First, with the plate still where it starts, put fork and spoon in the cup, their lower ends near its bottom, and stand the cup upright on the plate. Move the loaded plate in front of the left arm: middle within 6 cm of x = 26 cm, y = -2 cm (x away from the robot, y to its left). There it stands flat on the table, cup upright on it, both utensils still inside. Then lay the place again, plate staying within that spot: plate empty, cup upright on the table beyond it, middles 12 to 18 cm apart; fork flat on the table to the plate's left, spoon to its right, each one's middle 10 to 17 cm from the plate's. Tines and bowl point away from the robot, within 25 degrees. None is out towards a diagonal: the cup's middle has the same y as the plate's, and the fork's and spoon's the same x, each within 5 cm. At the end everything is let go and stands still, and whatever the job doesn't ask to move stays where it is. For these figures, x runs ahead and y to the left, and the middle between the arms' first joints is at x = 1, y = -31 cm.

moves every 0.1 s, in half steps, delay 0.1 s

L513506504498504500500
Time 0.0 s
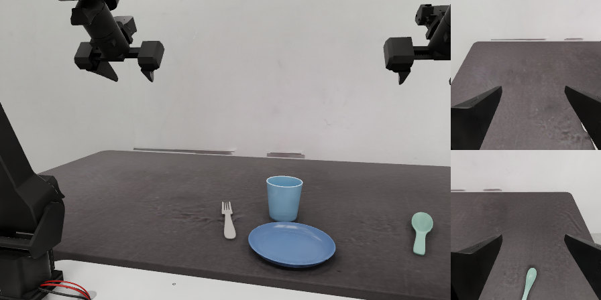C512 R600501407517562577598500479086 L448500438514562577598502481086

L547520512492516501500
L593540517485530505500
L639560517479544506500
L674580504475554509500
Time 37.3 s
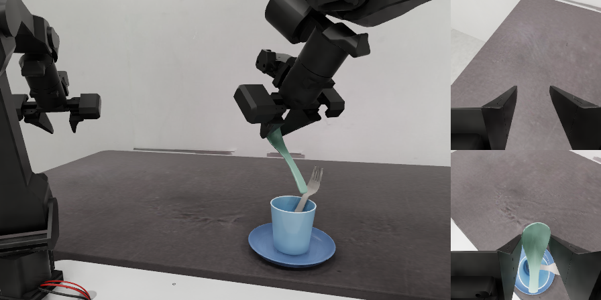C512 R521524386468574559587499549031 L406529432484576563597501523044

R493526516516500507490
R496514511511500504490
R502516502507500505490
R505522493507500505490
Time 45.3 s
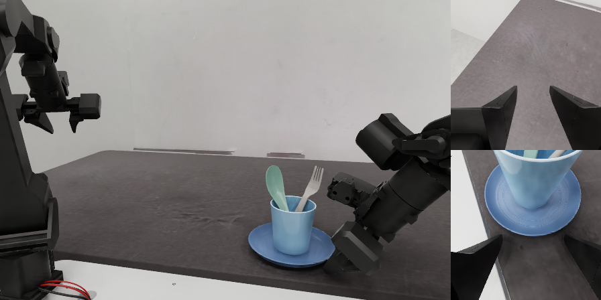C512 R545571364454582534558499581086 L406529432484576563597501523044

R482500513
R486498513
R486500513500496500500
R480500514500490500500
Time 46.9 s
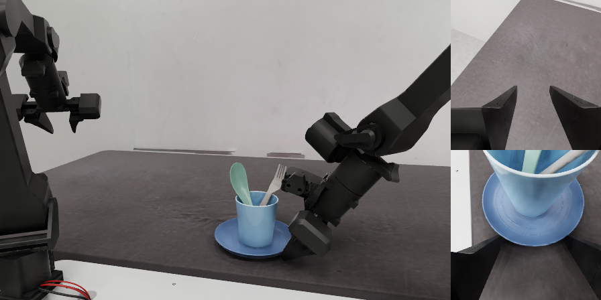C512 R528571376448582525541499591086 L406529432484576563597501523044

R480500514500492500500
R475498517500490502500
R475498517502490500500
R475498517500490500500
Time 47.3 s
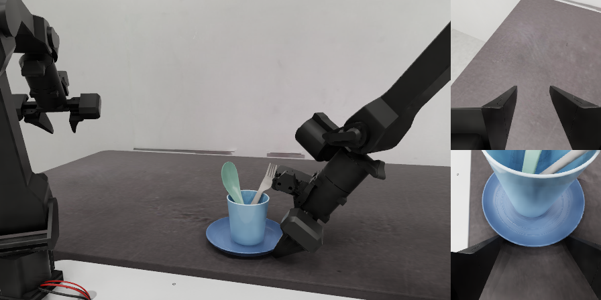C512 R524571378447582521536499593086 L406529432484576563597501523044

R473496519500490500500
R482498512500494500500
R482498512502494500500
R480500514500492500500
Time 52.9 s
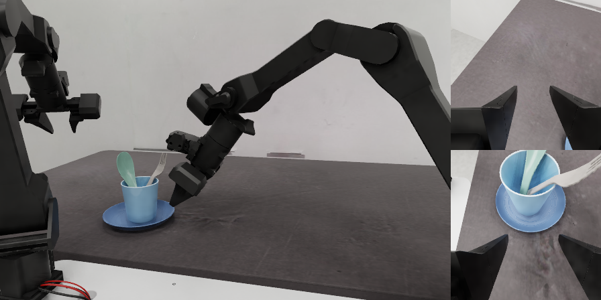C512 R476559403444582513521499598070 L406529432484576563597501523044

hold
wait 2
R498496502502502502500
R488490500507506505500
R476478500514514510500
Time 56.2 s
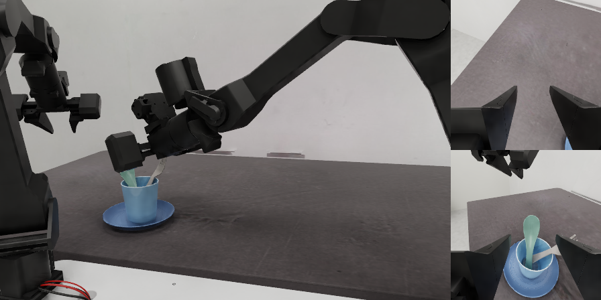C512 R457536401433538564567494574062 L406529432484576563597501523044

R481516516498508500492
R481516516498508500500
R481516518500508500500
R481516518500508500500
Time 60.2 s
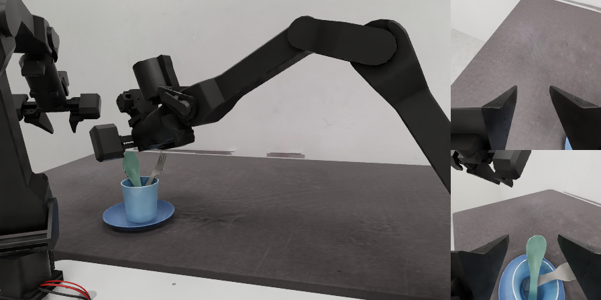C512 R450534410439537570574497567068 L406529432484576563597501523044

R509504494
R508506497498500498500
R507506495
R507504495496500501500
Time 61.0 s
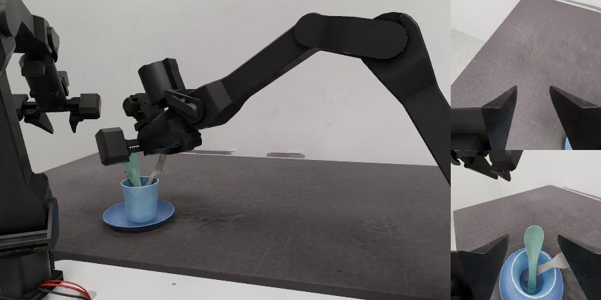C512 R453536409439539569575499566068 L406529432484576563597501523044

R508504497498502500500
R507506495
R507506495496500501500
R506504499
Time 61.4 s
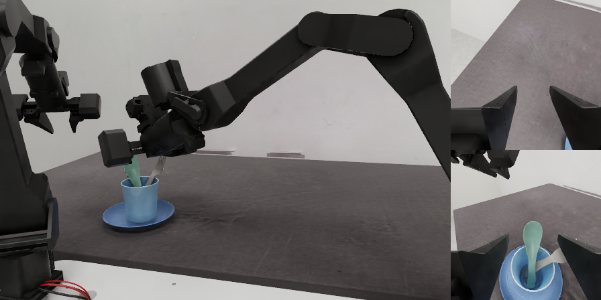C512 R454537408440540569575500566068 L406529432484576563597501523044

R502500500
hold
hold
hold
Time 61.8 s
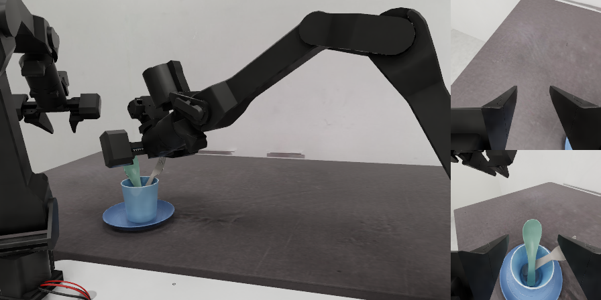C512 R455537408439541568575501566068 L406529432484576563597501523044

R493506507500500498493
R486512513500500498493
R483516517
R483520517498500498500
R488512510
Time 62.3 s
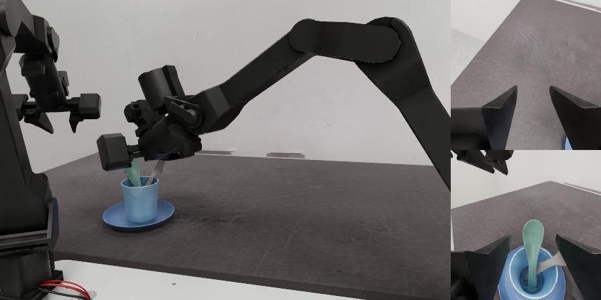C512 R452540410440541568575501566062 L406529432484576563597501523044

R490512510498500498492
R486516515498500498493
R483520519
R483520519
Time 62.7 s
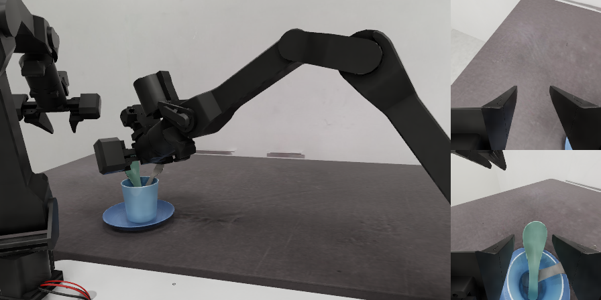C512 R450543413440543568575501566054 L406529432484576563597501523044

R490512510
R497502505498500500470
R500500500498500500470
R498500500500500500484
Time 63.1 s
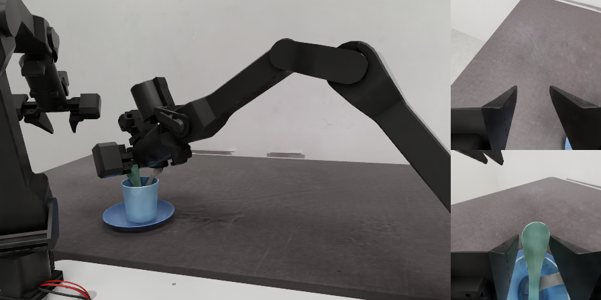C512 R448545415440543568575501566036 L406529432484576563597501523044

R500500500500500500493
R500500500500500500493
R498502498500500500493
R502488498502500502490
R504476497505500503490
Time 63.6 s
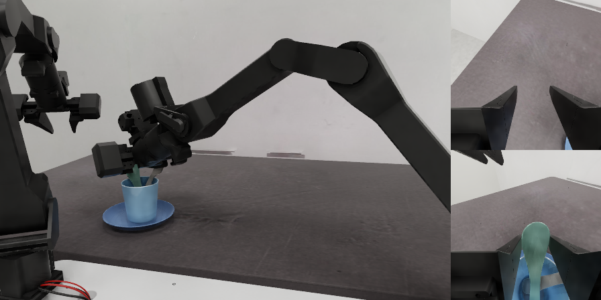C512 R448545415440543567575502566032 L406529432484576563597501523044

R506470497507500505490
R503468495507500507490
R505470495507500507490
R506470497507500505490
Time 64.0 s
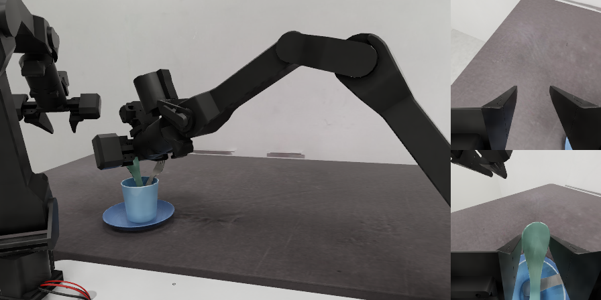C512 R449539414439538569575502566031 L406529432484576563597501523044

R504474497507500505490
R502474498
R502474500
R500468500
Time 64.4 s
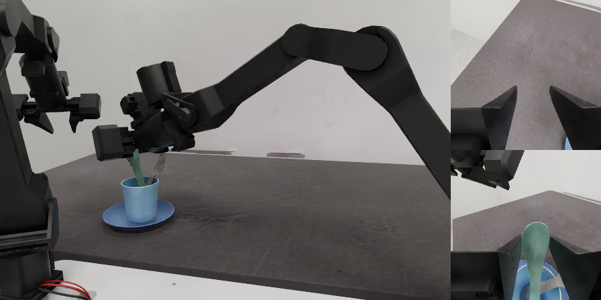C512 R449534413437534570575502566031 L406529432484576563597501523044

R500466502502500502490
R500468500
R502468502
R502470502502500502490
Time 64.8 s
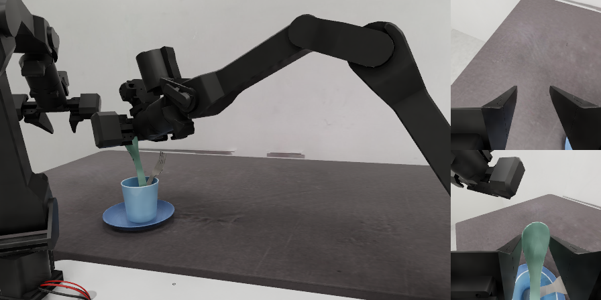C512 R449528414437533570575501566031 L406529432484576563597501523044

R500470502
R505478495
R511484492
R512490490500502502490
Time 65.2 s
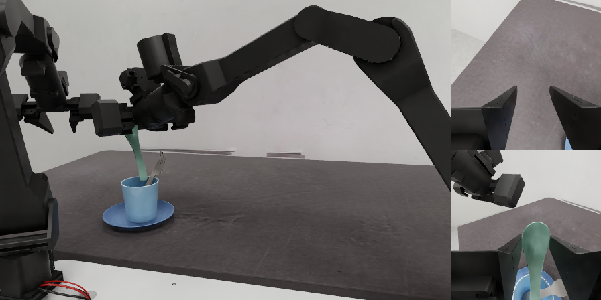C512 R449522413437532571575501566031 L406529432484576563597501523044

R508492490
R509492492
R509492494
R509494494
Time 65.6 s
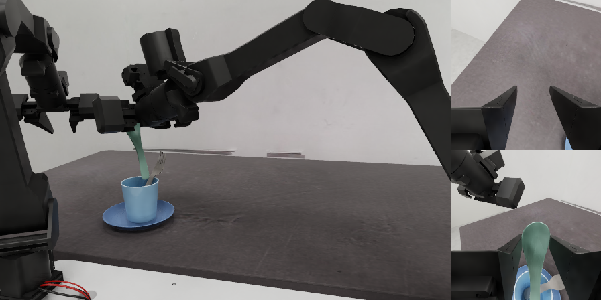C512 R451521411437531571575501566031 L406529432484576563597501523044

R507494495502500502490
R505494495
R505496495
R507494495
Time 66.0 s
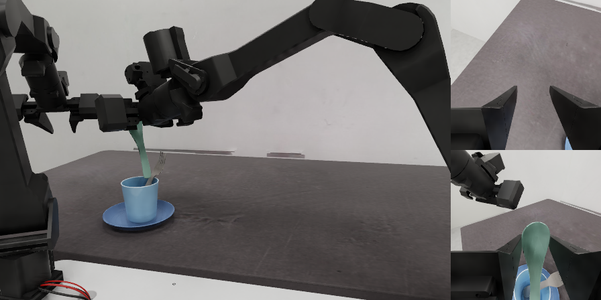C512 R453520410437530571575502566031 L406529432484576563597501523044

R507494495
R507492495
R508494497
R505496495
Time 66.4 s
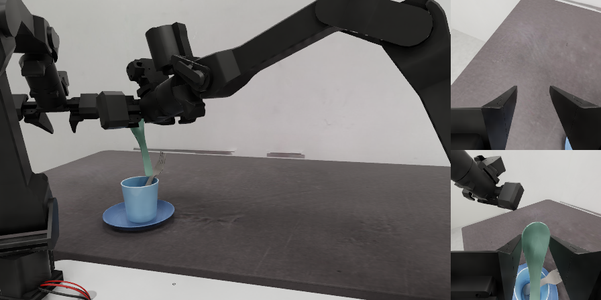C512 R454519409437530571575502566031 L406529432484576563597501523044

R505496495
R507496495
R506496497
hold
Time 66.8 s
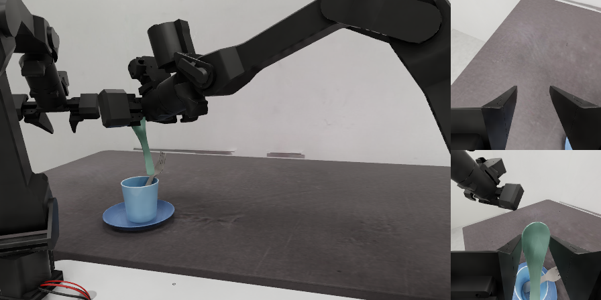C512 R455518408437530571575502566031 L406529432484576563597501523044

hold
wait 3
R503506504
R509520506492504499490
R516542509479510496490
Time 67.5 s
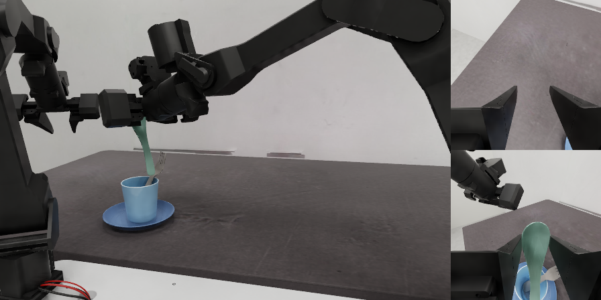C512 R455518408437531571575502566031 L406529432484576563597501523044

R527564511466516494490
R537576513458522494490
R547584512454526492490
R556588508451532491490
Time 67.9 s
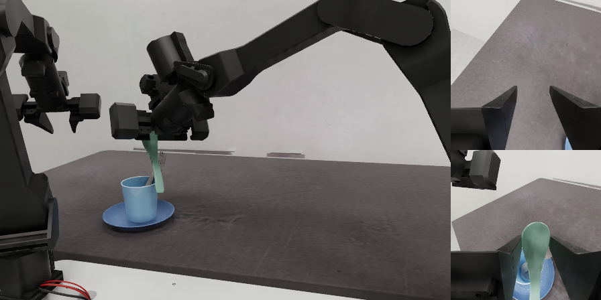C512 R462531410447550569583513554031 L406529432484576563597501523044

R565588502451536491490
R573584497453540490490
R574576492457540488490
R573564488461540489490
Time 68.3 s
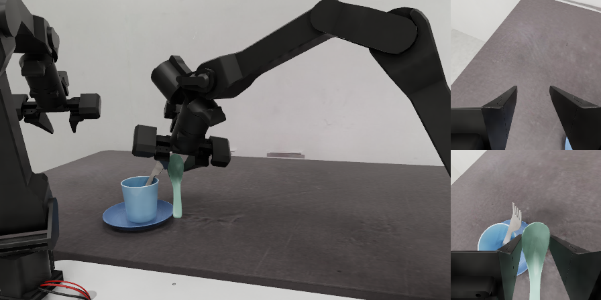C512 R475547410469574560595519525031 L406529432484576563597501523044

R566552486468538490490
R556540485474532491490
R543526488480524491490
R525516491489514494490
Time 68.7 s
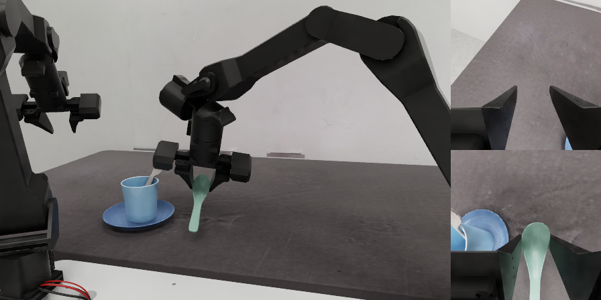C512 R489556408489587549599514497031 L406529432484576563597501523044

R509506496496506499490
hold
hold
hold
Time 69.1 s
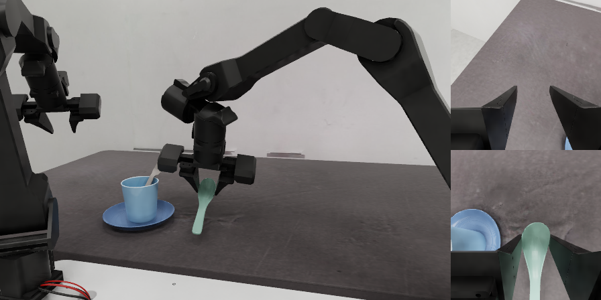C512 R491558407493588546599513492031 L406529432484576563597501523044

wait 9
R498512502492500501490
R499524504486500501490
R499530504484500501490
R501532504482500501490
R500524502486500503490
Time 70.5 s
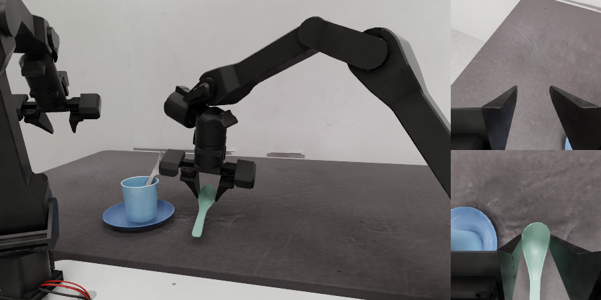C512 R491562408492592539599513490031 L406529432484576563597501523044

R500524502488500502490
R499524504488500502490
R499526504486500501490
R498524502486500501490
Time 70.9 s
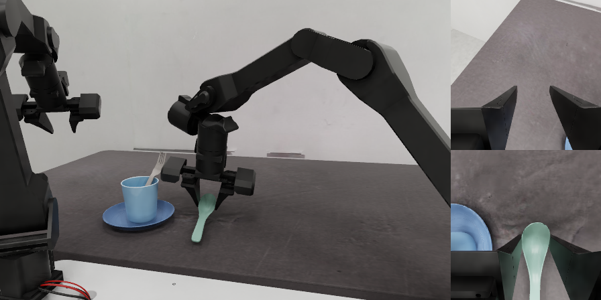C512 R491567408491595530598513489031 L406529432484576563597501523044

R501522504488500500490
R500518502490500502490
R500510500
R498504500498500500521
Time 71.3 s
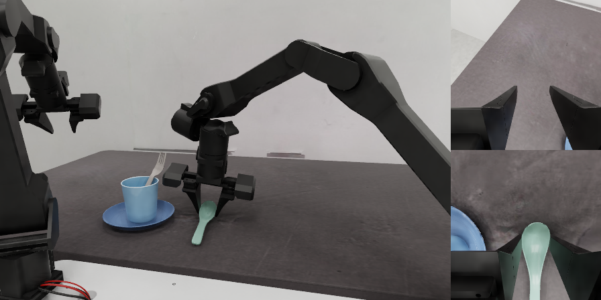C512 R491571408490597522598513487031 L406529432484576563597501523044

R500502502500500500521
R500500502500500500515
hold
hold
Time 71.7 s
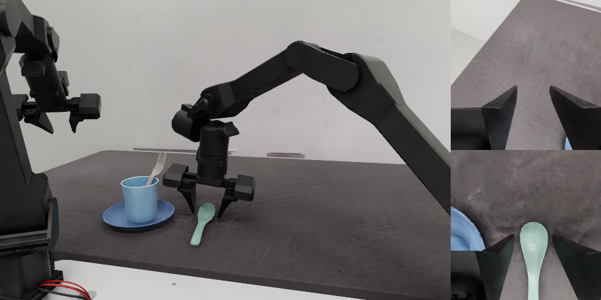C512 R491571409490597522598513487052 L406529432484576563597501523044

hold
hold
R502490498
R501478496
R501470496
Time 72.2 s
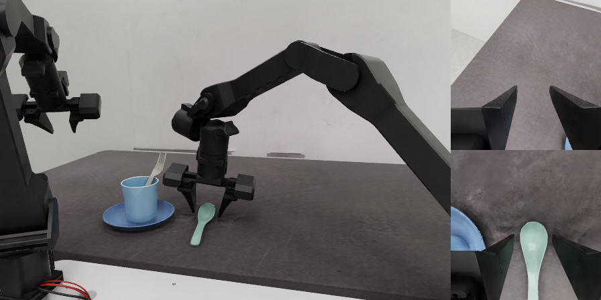C512 R491570408490597522598513487052 L406529432484576563597501523044

R502468498
R501468496
R502482498
R500492500
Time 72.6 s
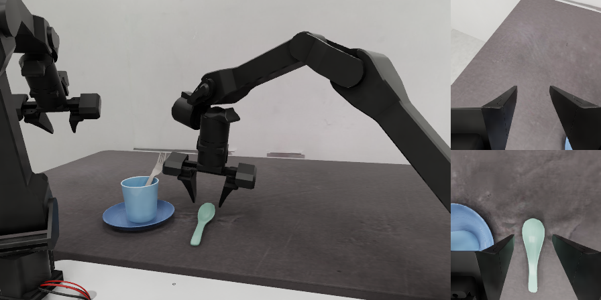C512 R491564408490597522598513487052 L406529432484576563597501523044

hold
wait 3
R504496499
R512486500502494502500
R525470502505486503500
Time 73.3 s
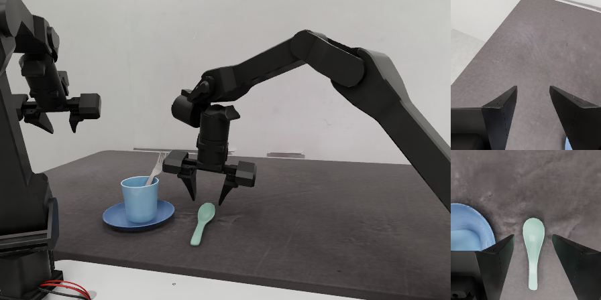C512 R492563408490597522598513488052 L406529432484576563597501523044

R537456501509480504500
R547444499513476506500
R558438493515472505500
R565436488519466505500
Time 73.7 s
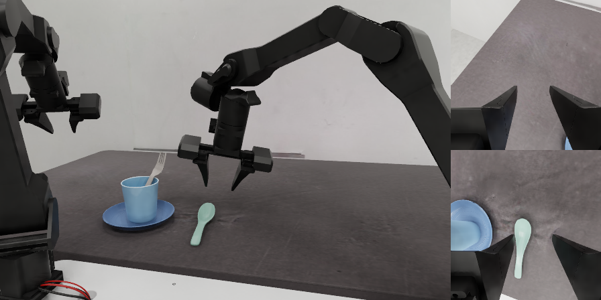C512 R499554408483595526599517503052 L406529432484576563597501523044

R572440481521464504500
R575444476525464503500
R576448472527464503500
R575456466529466501500
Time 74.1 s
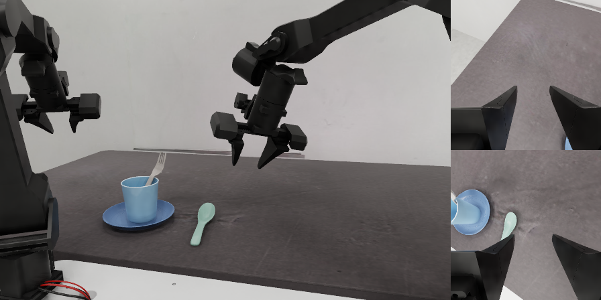C512 R514541404472590534594518529052 L406529432484576563597501523044

R572466462530468498500
R566476461530470496500
R558484463528472495500
R548490465526474495500
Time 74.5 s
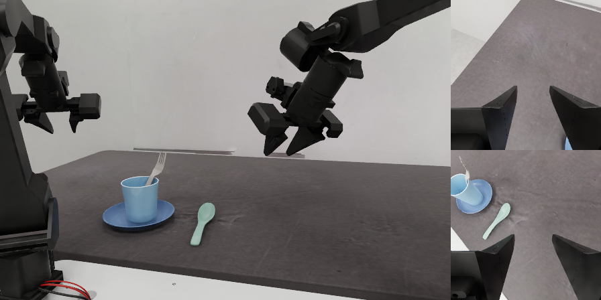C512 R527534397464582544585509552052 L406529432484576563597501523044

R537496471522480496500
R527498479518486497500
R516500487509492496500
R507500495
